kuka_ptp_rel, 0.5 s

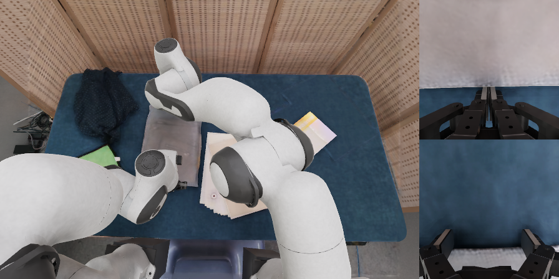R joints 23 61 15 -66 -16 126 -8, 641 164 13, 0 1 -100, 4 -100 -1, 74. L joints -16 2 -6 -173 0 173 -69, 270 140 24, -2 1 -100, 2 -100 -1, 2. Camera 154 -17 858, 36 4 -93, 9 -100 -1

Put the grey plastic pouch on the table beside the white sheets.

R: PTP_REL {A1 -0.45, A2 0.17, A3 0.66, A4 0.23, A5 -0.63, A6 -0.25, A7 0.15}
R: GRIP(74.4)
L: PTP_REL {A1 1.77, A2 0.01, A3 -1.42, A4 -0.06, A5 0.82, A6 0.16, A7 -0.49}
L: GRIP(0.0)
